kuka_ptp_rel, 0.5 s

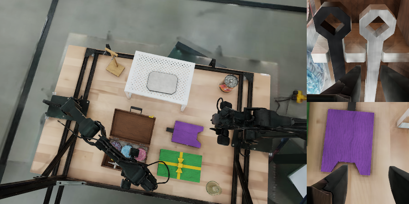R joints 2 54 59 -66 1 1, -1 -244 218, 0 46 -89, 100 0 0, 34. L joints -31 143 123 -86 9 -26, -251 124 44, 0 32 -95, -100 7 3, 15. Camera -198 -5 1147, 27 4 -96, 16 -99 0

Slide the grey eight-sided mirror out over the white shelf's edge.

R: PTP_REL {A1 -3.35, A2 -4.34, A3 -5.16, A4 7.93, A5 3.36, A6 -13.80}
L: PTP_REL {A1 2.14, A2 -15.06, A3 -12.83, A4 5.55, A5 -1.91, A6 1.59}
L: GRIP(49.8)
